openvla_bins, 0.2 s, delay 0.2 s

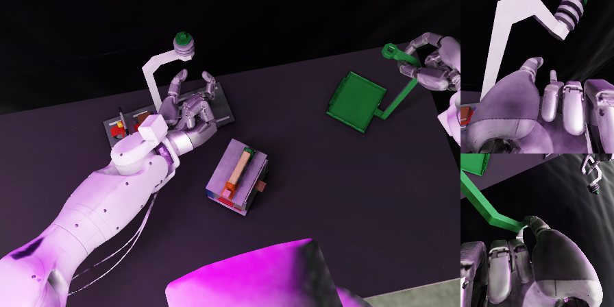R 345 -189 901, -58 -17 80, -57 78 -25, 14, tips -46 -82 197, -44 -104 196, -28 -77 98, -6 -78 91, 12 -85 82. L -72 -161 926, 9 -99 -9, 97 7 24, 30, tips -47 77 196, -47 116 196, -26 79 99, -6 81 93, 13 87 83. Camera 1059, 0 -30 -96

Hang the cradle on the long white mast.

128 127 123 128 128 128 0 128 128 128 128 128 128 128 128 128 128 128 128 128 128 128 128 128 128 128 128 128 86 128 128 128 128 128 128 128 128 128 128 128 128 128 128 128
